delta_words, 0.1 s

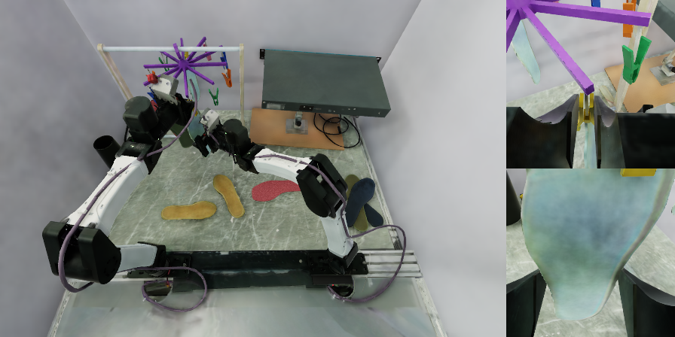R -178 653 533, -85 13 52, 51 -12 85, 68. L -190 508 552, 40 1 92, 92 -1 -39, 13. Camera 856, 2 85 52, 100 -2 0

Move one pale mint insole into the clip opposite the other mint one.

R left 1 down 4 away 1 tipaway 0 close 35 L tipaway 0 close 13
